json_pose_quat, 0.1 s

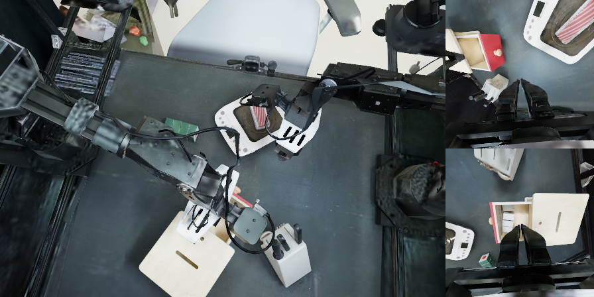R 144 -25 132, 20 19 -96, 90 -42 10, 0. L -10 102 143, 33 -15 -93, -84 40 -37, 0. Camera 178 -6 745, -29 -4 -96, -16 99 0
{"right": {"position": [0.144, -0.025, 0.132], "rotation": [0.028, -0.831, -0.539, -0.137], "gripper": 0.000}, "left": {"position": [-0.010, 0.102, 0.143], "rotation": [0.102, -0.527, 0.829, -0.156], "gripper": 0.000}}

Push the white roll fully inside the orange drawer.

{"right": {"position": [0.144, -0.026, 0.130], "rotation": [0.030, -0.831, -0.538, -0.137]}, "left": {"position": [-0.010, 0.102, 0.142]}}
